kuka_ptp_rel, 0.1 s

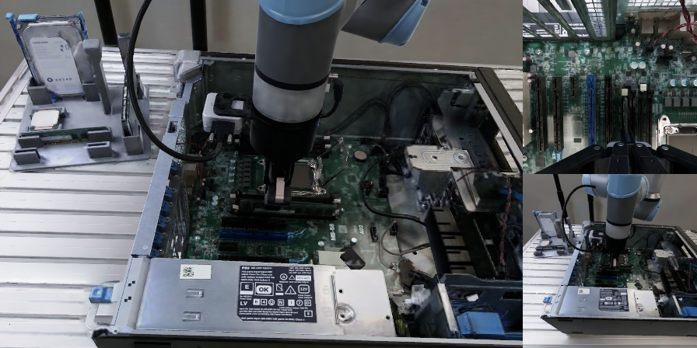R joints 61 -88 135 -138 -91 -117, 399 -72 53, -1 -2 -100, -100 4 1, 3. Camera 764 -118 497, -68 5 -73, 2 100 5

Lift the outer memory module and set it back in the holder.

PTP_REL {A1 0.51, A2 -0.26, A3 0.03, A4 -0.20, A5 -0.78, A6 0.50}
GRIP(0.0)
